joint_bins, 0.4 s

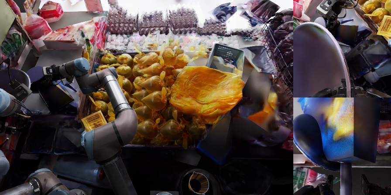R joints 117 -39 50 -149 -31 -37, 628 469 242, -4 94 -35, -100 -4 0, 54. L joints 54 -122 88 -55 -55 -179, 328 369 436, 33 47 -82, -48 -66 -57, 8. Camera 3 -206 1075, 51 6 -86, 3 -100 -5

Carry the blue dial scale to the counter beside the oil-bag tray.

129 130 125 128 127 129 155 128 128 128 128 128 128 0
